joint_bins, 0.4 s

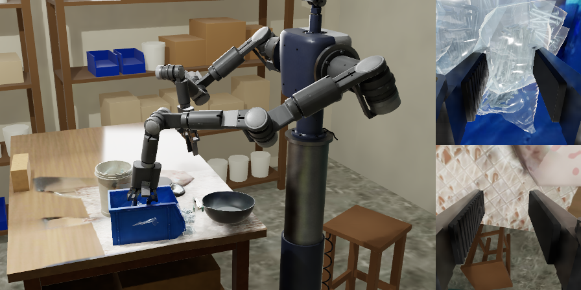R joints -42 74 53 -95 52 128 39, 404 -229 154, -15 -1 -99, 18 -98 -2, 38. L joints -150 -103 146 -32 -47 70 -119, 692 105 87, 13 -21 -97, 98 -11 15, 35. Camera 973 1687 908, -31 -89 -34, -94 33 0

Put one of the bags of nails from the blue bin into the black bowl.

128 128 128 128 128 128 128 135 129 135 129 109 128 139 120 99
